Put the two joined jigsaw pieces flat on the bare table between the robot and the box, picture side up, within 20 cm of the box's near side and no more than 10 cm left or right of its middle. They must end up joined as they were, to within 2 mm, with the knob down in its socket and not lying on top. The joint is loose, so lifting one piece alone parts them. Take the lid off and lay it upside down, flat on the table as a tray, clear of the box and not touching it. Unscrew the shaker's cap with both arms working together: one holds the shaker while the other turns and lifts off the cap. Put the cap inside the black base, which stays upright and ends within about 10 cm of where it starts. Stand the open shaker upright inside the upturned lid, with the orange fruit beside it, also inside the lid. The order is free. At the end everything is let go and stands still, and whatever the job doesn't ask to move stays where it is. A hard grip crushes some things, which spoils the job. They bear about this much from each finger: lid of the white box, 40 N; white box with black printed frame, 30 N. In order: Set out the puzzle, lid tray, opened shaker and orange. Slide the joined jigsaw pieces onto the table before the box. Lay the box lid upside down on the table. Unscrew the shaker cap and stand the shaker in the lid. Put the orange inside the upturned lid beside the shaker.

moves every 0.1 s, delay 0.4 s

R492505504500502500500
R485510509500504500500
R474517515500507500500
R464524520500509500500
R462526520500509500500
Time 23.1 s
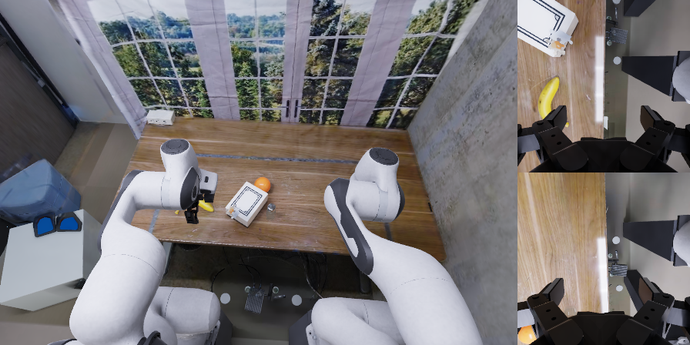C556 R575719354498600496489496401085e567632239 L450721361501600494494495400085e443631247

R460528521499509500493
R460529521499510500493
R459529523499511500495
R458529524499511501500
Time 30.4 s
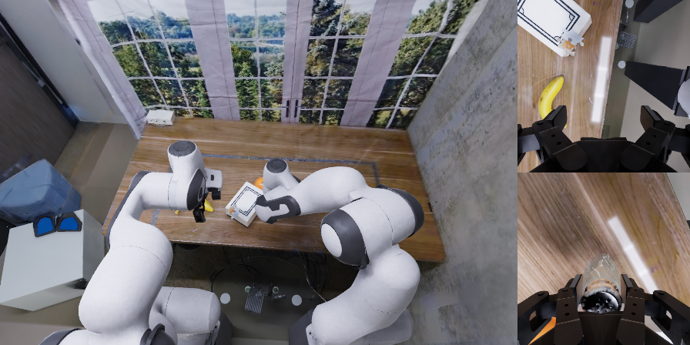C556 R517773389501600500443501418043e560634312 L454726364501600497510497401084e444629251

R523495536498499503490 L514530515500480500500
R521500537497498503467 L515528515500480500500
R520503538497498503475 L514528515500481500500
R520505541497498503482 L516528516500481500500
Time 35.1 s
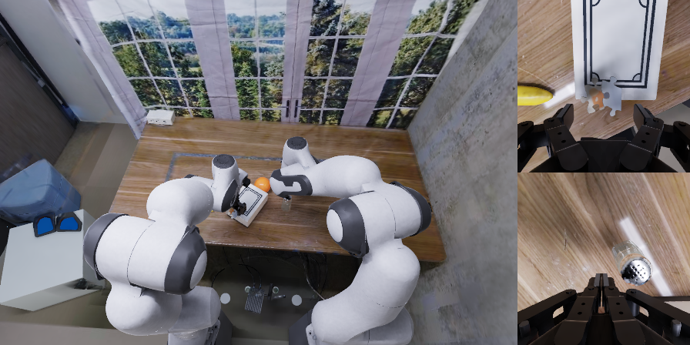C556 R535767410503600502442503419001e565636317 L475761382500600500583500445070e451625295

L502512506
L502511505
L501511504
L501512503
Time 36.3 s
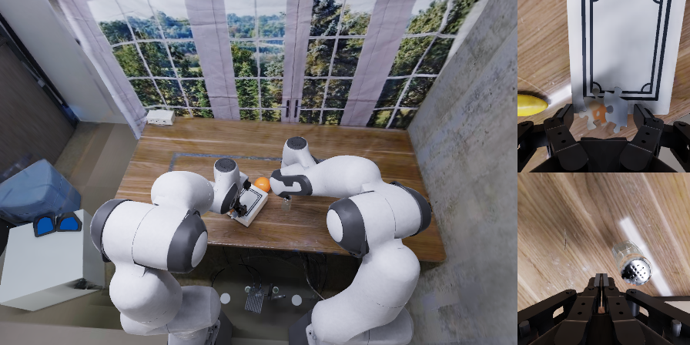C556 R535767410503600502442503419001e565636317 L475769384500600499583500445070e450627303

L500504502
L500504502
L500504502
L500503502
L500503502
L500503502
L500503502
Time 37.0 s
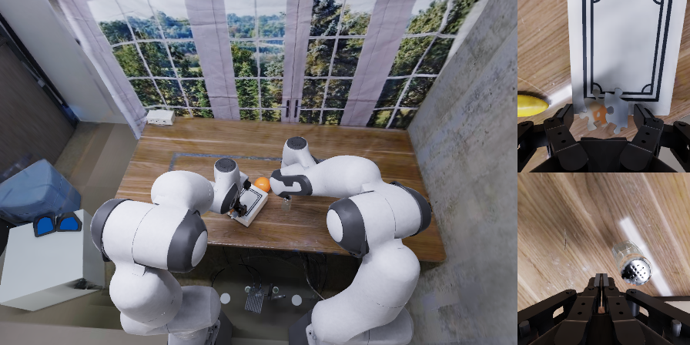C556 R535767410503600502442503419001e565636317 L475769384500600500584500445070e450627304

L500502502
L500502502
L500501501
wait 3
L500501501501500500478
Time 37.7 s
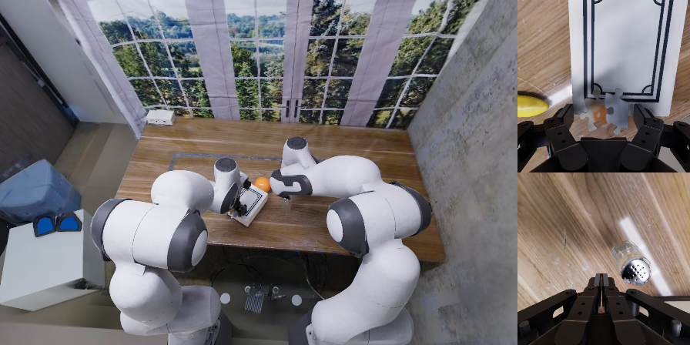C556 R535767410503600502442503419001e565636317 L475769384500600500584500445070e450627304

L500501501501500500478
L500502500501500500482
L500503496500500500491
L500505494499500500495
L499504494499500500495
L499504494499500500495
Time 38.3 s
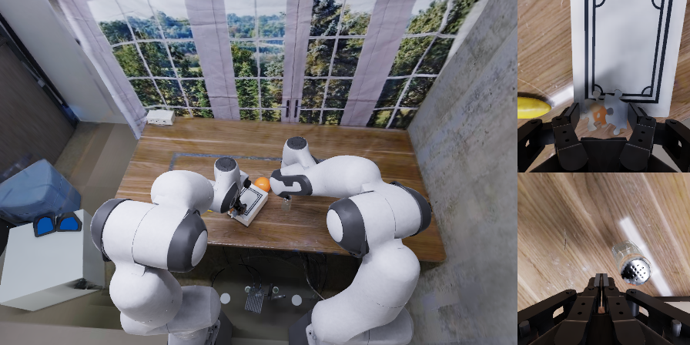C556 R535767410503600502442503419001e565636317 L475768386500600501584501445055e450627304

L499504494
L499504494
L499504494
L499504494
L499504494
L499503494
L499496494
L499488494
L499483494
L499478494
L500478496
L501479498
L501481499
L502483499
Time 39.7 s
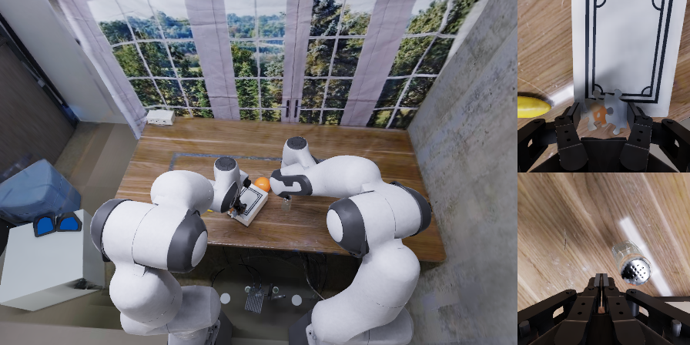C556 R535767410503600502442503419001e565636317 L475768385500600500584500446054e450627303

L502484499
L502485499
L502485499
L502485499
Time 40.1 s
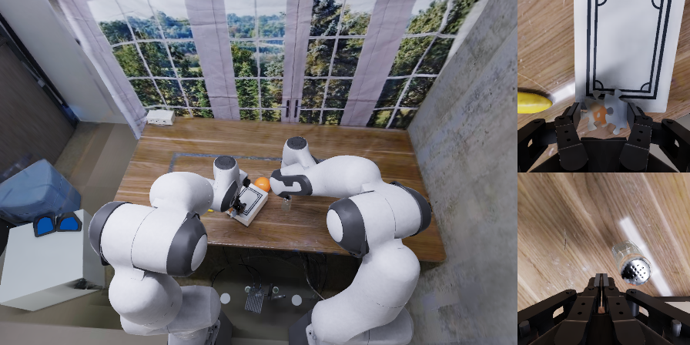C556 R535767410503600502442503419001e565636317 L475766385500600500585500447054e450626301

L502485499
L502485499
L502486499
L501489499
L501494499
hold
L500502499
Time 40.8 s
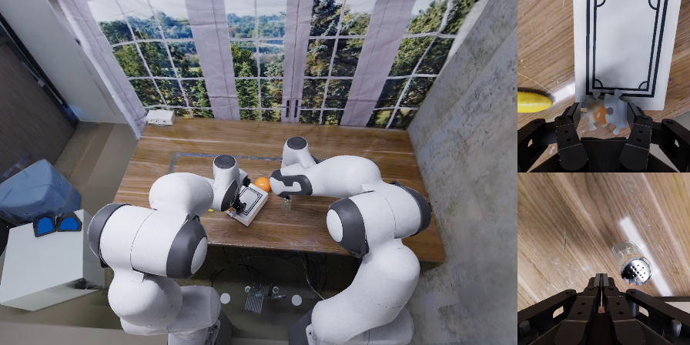C556 R535767410503600502442503419001e565636317 L475764385500600500584500446054e451626300

L500503499
L500503500
L500503500
L500503501
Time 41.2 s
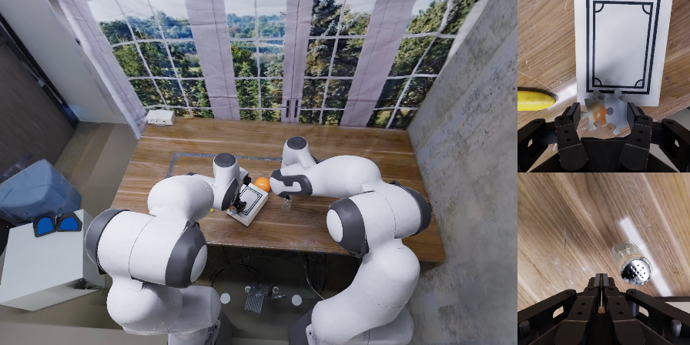C556 R535767410503600502442503419001e565636317 L475761385500600501584501445054e451625297

L500503501
L500503501
L500503501
L500503501
L501504492
L502506483
L504507469
L505507460
L503503468
L501507471504500500490
L500511474504500500490
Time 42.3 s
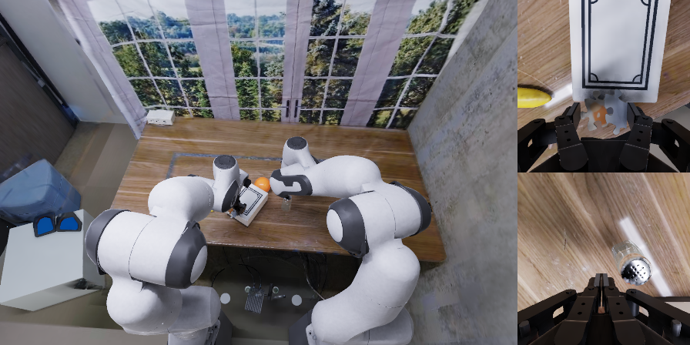C556 R535767410503600502442503419001e565636317 L475763381500600499584499445054e451625296

L500523480503500500490
L500533486
L501538494
L502541500
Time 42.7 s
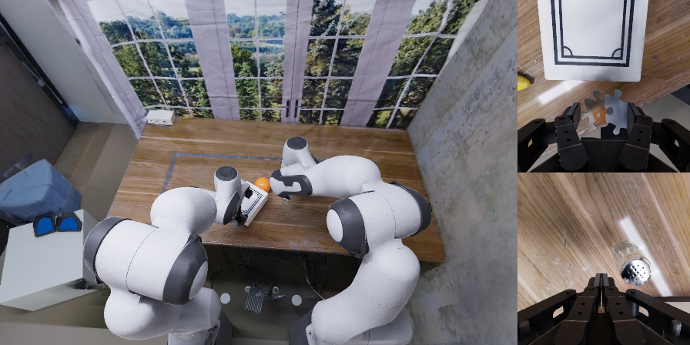C556 R535767410503600502442503419001e565636317 L477766371500600498584499445054e452625291

L503536504
L504532505
L504528507
L504522508
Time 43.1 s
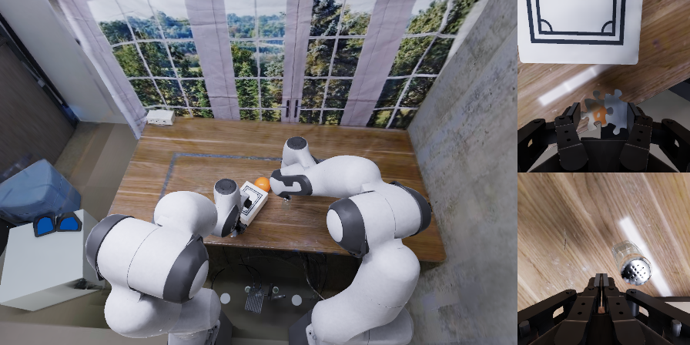C556 R535767410503600502442503419001e565636317 L476773365499600500583500444053e452625293

L504519509
L504517509
L505513509
L506513509
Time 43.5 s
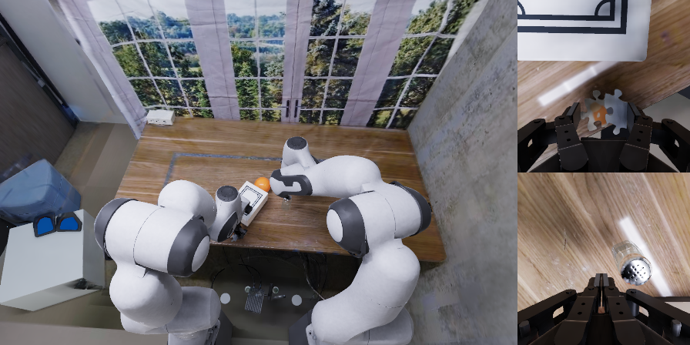C556 R535767410503600502442503419001e565636317 L476781364499600499583501444053e452627303

L507513508
L507511508
L506512508
L506513508
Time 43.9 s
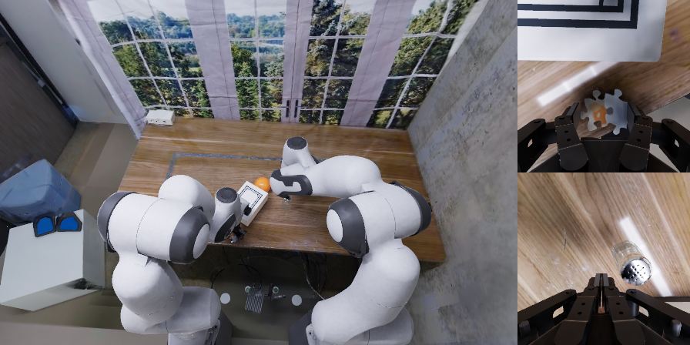C556 R535767410503600502442503419001e565636317 L475785364499600499583500444053e451629308

L506512508
L506510507
L506508507
L506506507
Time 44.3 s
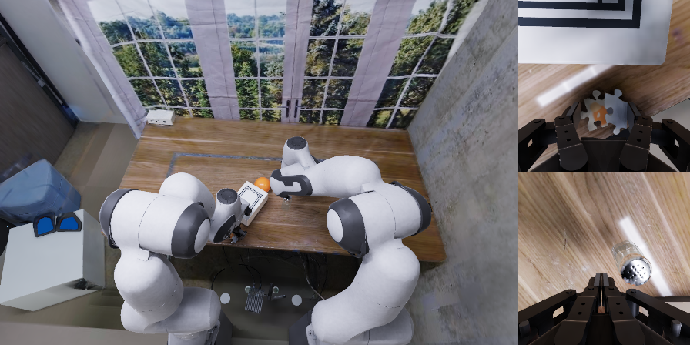C556 R535767410503600502442503419001e565636317 L475787365499600499583500444053e451630311

L505505507
L505505507
L505505507
L505505507
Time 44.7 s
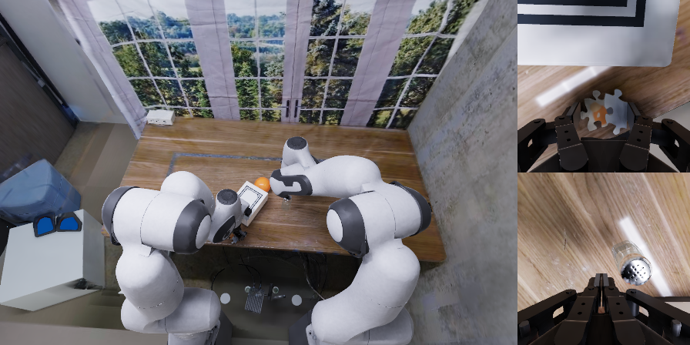C556 R535767410503600502442503419001e565636317 L476788365499600499583500444054e451630313

L505505507
L505505506
L504505504
L503505502
L502505501
L502505501
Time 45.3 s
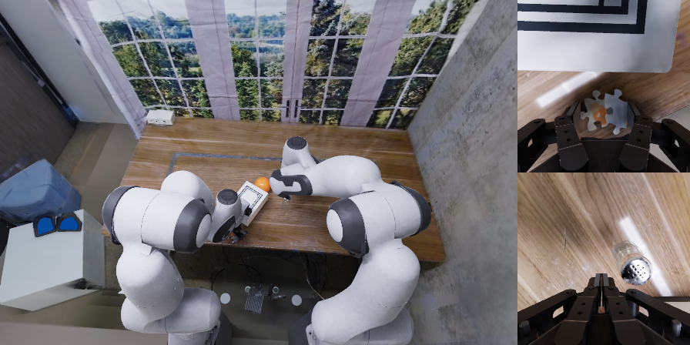C556 R535767410503600502442503419001e565636317 L476788366500600500583500445054e451631313

L502505501
L502505501
L502505501
L502505501
L502505501
L502505501
L502505501
R501490500 L502505501500499499519
R501480501 L502505501500499499519
R502464501 L502495501500499499518
R503450499 L501484500500500500509
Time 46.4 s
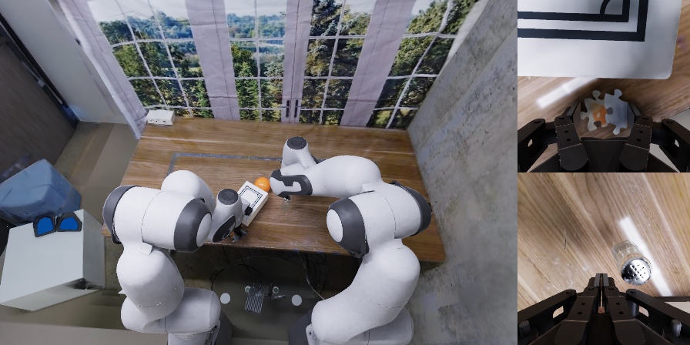C556 R535767410503600502442503419001e565636317 L476788366500600501584501445054e451631314

R503446495499504501499 L500465502499498499500
R502448491498508504499 L497449503499498500500
R500463487497514507499 L492441509497493498500
R499477484496518510499 L489440513496488497500
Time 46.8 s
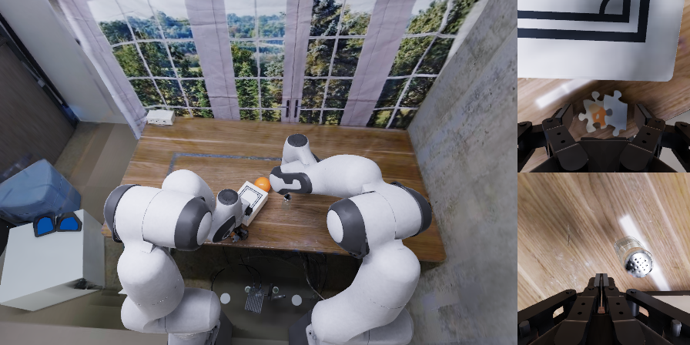C556 R535764412501600503442503419001e565635316 L477789366500600501584500446072e451631314

R498490483496520511499 L488445515494483495500
R498498481496522512499 L490452516492481494500
R498501480496523512499 L491460517491480493500
R497501481496524512499 L493465517490479492500
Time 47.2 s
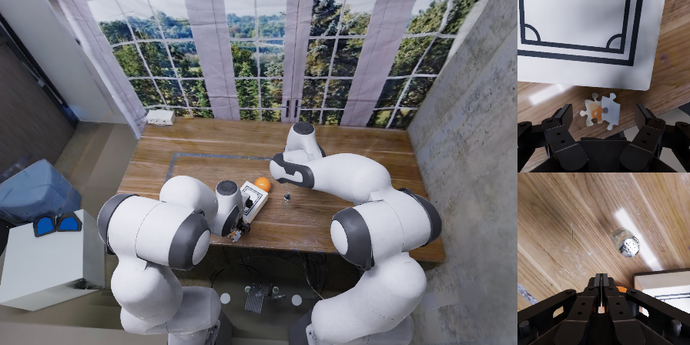C556 R534750412495600502435499424001e565632309 L478778369503600498588496452072e451627304

R496500482497525511499 L495470518489478492500
R496499482497525511499 L497473518489478492500
R495499481496526511514 L499477518488477492500
R496499481495526511500 L500481519487477492500
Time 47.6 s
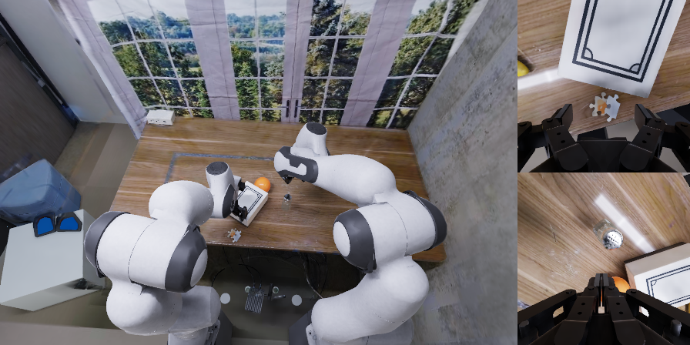C556 R532750410481598500422485439001e566631308 L476765376510599493595489471072e451625295

R496499481494525510500 L501486520486477492500
R496499481494525510491 L502488522485478492500
R496499481493525510489 L502491523485478492500
R496499481493525510492 L503492523484478492500
